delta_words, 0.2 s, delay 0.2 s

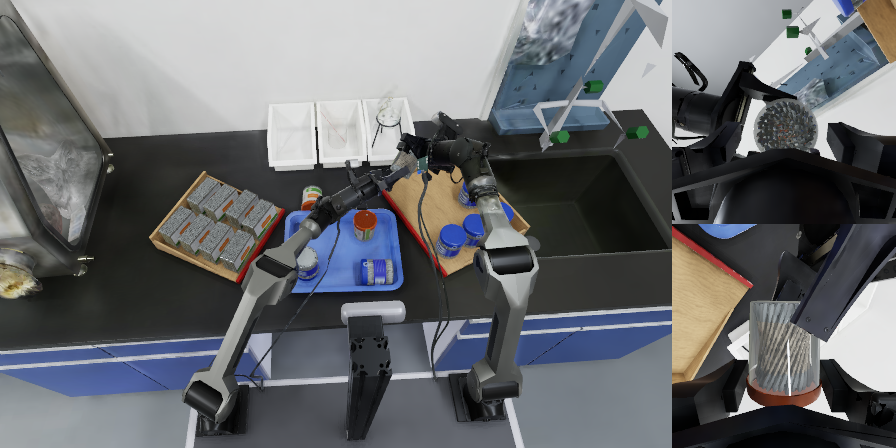R 193 787 740, -38 68 63, -80 -58 15, 65. L 157 816 708, 87 -25 42, -12 73 68, 84. Camera 1032, -1 83 55, 100 1 0

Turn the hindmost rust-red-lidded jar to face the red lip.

R close 15 L right 8 up 5 away 1 tipaway 0 open 1
